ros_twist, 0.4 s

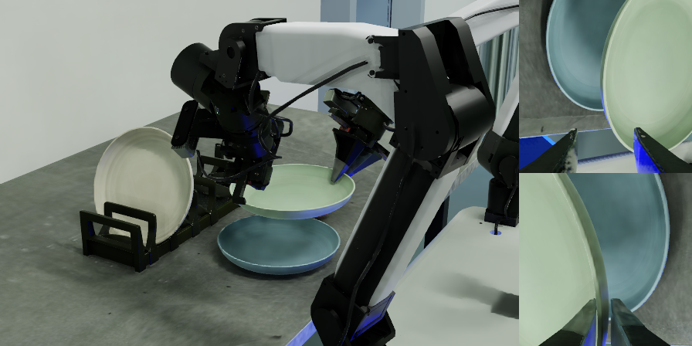R 216 -70 116, 25 58 -78, -33 -71 -63, 6. L 217 163 193, 17 -59 -79, 22 -76 61, 29. Camera -297 998 573, 49 -79 -36, -85 -53 0

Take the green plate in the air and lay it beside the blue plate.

right_twist: {linear: {x: -0.001, y: 0.001, z: 0.001}, angular: {x: 0.01, y: 0.00, z: 0.00}}
right_gripper: {position: 0.000}
left_twist: {linear: {x: 0.000, y: -0.001, z: 0.000}, angular: {x: 0.00, y: 0.00, z: 0.00}}
left_gripper: {position: 0.030}
